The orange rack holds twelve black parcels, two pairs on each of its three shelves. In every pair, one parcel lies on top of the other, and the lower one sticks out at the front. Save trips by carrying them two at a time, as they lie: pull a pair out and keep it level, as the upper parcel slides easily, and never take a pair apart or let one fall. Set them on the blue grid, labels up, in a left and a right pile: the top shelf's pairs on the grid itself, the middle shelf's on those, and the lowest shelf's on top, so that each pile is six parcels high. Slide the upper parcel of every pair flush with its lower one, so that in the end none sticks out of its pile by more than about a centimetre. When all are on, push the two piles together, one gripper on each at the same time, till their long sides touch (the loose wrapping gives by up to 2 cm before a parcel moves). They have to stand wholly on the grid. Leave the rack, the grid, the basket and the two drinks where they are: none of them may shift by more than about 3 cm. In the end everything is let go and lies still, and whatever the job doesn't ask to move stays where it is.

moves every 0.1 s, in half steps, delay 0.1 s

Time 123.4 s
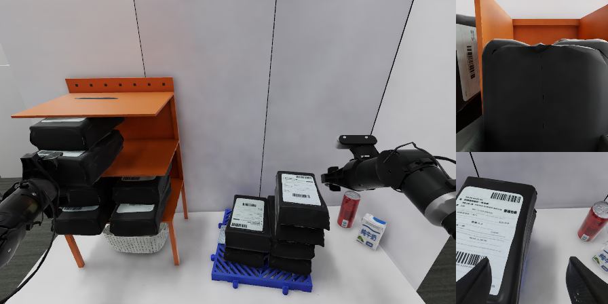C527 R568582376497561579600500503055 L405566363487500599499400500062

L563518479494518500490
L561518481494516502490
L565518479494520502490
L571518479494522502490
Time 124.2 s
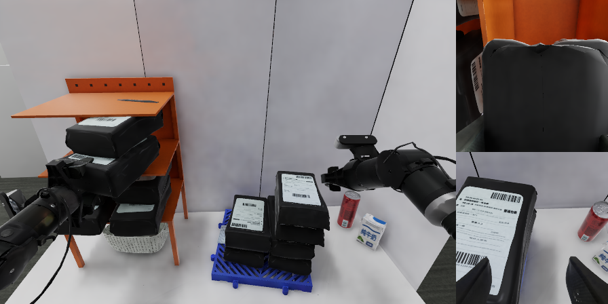C527 R568582376497561579600500503055 L427566356510500599499400500062

L569518483494522502490
L575520483496524504490
L565520487496520504490
L569518487496522504490
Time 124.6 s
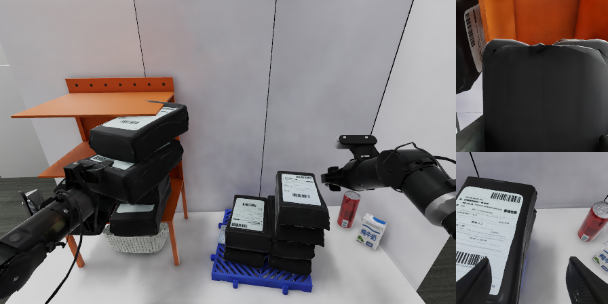C527 R568582376497561579600500503055 L441566352526501597499400501062

L577514487496524502490
L564514491496520502490
L568514497496520502490
L578512502496520504490
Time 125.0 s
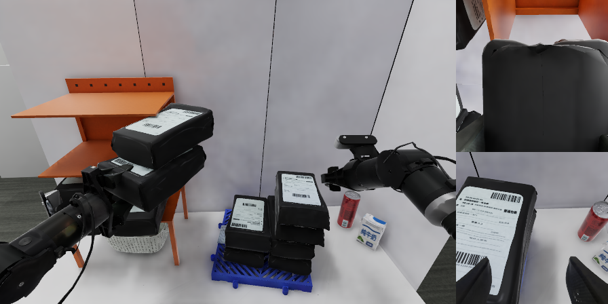C527 R568582376497561579600500503055 L450566349537501593499400501062

L564512503498516504490
L568516507498514502490
L574522511500512502490
L559520513500508502490
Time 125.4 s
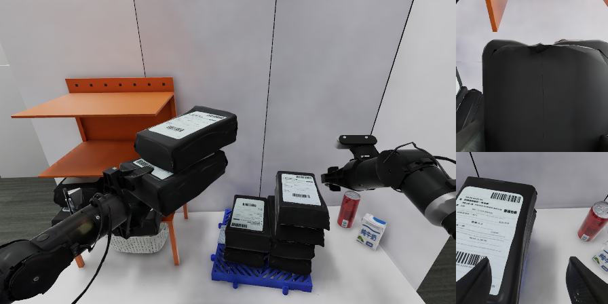C527 R568582376497561579600500503055 L462567349547501588500400502062

L553534522
L553546530498496502490
L545544526498496504490
L541556530498488506490
